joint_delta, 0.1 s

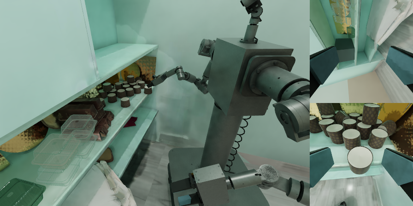R joints 102 -77 63 115 -26 -84 -132, 437 -501 90, 75 -34 -57, -41 -91 0, 82. L joints 115 66 -59 -119 60 40 16, 348 417 95, 94 2 -33, -33 -1 -95, 82. Torso joints 0. Base. Head -33 40. Camera 435 695 609, -2 -86 -51, -100 3 0

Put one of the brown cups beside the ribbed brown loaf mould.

R498504510455504548514500 B500500500 E501500
